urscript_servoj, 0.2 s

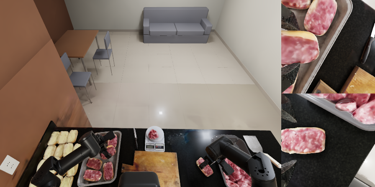R joints -138 -67 161 -102 94 -57 -13, 348 -472 55, 0 0 -100, -50 87 0, 83. L joints -50 59 -50 -124 25 85 -48, 420 246 77, 14 -22 -97, -86 -51 0, 68. Camera -43 -23 1188, 70 3 -71, 3 -100 -1
servoj([-2.4101, -1.1772, 2.8081, -1.7825, 1.6482, -0.9872, -0.2305]) # right
rq_move(32) # right
servoj([-0.8709, 1.0358, -0.8750, -2.1622, 0.4320, 1.4760, -0.8292]) # left
rq_move(73) # left

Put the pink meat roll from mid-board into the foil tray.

rq_move(31) # right
servoj([-0.8589, 1.0315, -0.8730, -2.1556, 0.4272, 1.4676, -0.8227]) # left
rq_move(87) # left
